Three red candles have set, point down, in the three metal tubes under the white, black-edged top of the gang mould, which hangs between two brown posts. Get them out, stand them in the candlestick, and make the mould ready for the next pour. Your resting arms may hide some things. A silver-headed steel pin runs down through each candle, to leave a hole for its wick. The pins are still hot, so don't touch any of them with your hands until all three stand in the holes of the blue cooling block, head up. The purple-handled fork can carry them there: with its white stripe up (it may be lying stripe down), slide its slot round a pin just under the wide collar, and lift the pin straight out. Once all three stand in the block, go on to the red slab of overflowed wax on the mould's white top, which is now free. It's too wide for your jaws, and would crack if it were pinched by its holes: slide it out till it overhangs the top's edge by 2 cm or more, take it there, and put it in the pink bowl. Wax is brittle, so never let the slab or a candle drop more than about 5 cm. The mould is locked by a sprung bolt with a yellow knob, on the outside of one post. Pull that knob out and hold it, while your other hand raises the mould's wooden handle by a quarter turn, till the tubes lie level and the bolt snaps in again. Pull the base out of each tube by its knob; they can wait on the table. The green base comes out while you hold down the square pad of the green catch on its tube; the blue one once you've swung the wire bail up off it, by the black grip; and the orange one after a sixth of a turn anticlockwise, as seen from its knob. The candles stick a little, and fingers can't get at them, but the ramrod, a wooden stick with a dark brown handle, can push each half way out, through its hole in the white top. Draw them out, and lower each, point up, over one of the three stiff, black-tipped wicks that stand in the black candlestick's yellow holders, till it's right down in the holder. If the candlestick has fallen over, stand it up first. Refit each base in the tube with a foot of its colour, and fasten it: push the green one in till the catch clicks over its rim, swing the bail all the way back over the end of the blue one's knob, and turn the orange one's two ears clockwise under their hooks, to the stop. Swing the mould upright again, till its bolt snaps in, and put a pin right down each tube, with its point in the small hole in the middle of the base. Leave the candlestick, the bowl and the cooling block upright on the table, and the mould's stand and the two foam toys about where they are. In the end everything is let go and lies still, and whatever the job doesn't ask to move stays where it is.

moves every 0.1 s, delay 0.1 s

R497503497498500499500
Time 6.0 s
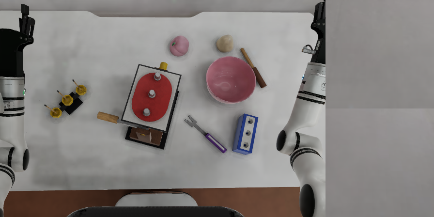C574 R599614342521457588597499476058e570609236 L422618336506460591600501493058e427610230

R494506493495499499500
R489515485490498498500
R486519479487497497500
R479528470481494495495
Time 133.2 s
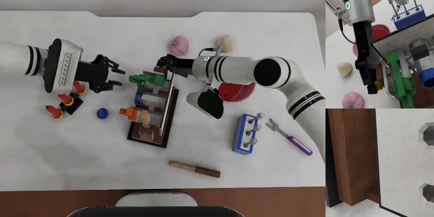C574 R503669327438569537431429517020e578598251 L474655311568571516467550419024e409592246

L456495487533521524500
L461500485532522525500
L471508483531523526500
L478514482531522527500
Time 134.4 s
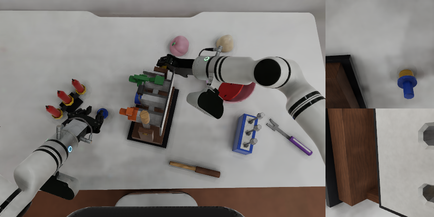C574 R503669327438569537431429517020e578598251 L458674293524572565406502533028e408604197

hold
hold
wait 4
L500508505
L501516509
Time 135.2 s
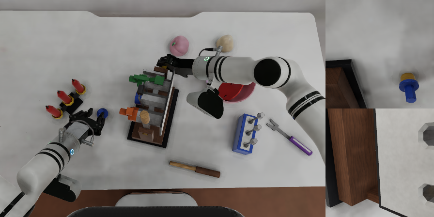C574 R503669327438569537431429517020e578598251 L458675293523572565406501533028e409604196

L504523511
L506527512
L505522510
L504516508
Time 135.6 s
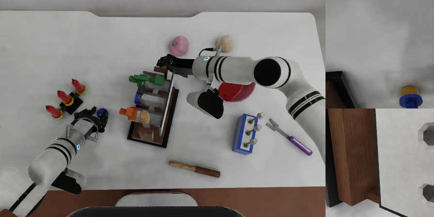C574 R503669327438569537431429517020e578598251 L458685296523572565406500533028e412607200

L503507505501500499472
L502502501501500500472
L502500501500500500483
L502500500500499499485
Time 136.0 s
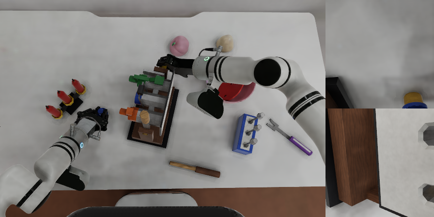C574 R503669327438569537431429517020e578598251 L459688298523572566406500534017e414608201

L501499501500500499485
L501500500500500500485e497499503
L501490501499499499490
L502481500499499498490
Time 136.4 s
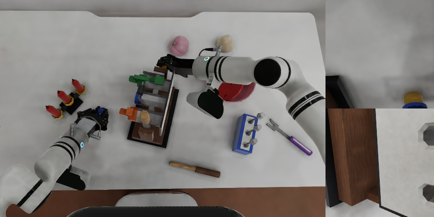C574 R503669327438569537431429517020e578598251 L459687298523572566405501533017e414608201

L504476504494495488490
L504477506488490479490
L504478511482486476490
L507480511477483474490
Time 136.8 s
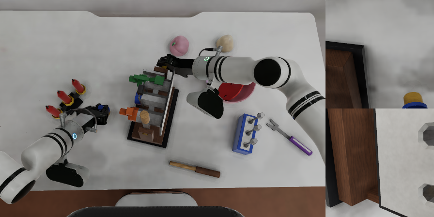C574 R503669327438569537431429517020e578598251 L461679299532574558405525520017e405603209

L510480510472481475490
L509482508469480476490
L511482507468480477490
L510484506467479477490e501482540
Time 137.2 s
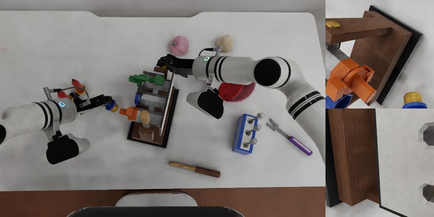C574 R503669327438569537431429517020e578598251 L466672301548579537422558476017e399595226

L512484505466479477490e507487537
L510484506465479478490
L512485505466480479490
L514486502467482480490
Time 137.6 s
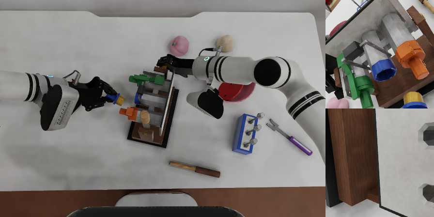C574 R503669327438569537431429517020e578598251 L471665303566573516457555428017e402591240

L511490501476487486490
L508493501483491491490
L504497500491496496490
L502499500497499499490
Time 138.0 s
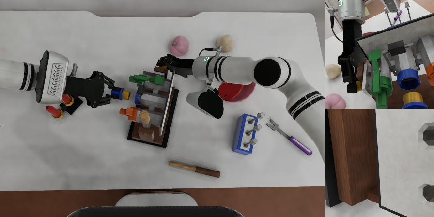C574 R503669327438569537431429517020e578598251 L474662303577563507479536409017e409590248

hold
hold
hold
hold
L505499498
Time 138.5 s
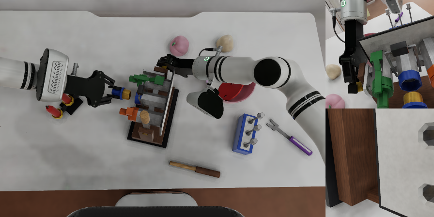C574 R503669327438569537431429517020e578598251 L475661303577563507480535409017e410590249

L510499496499500499490
L512500496
L512501496
L512500497
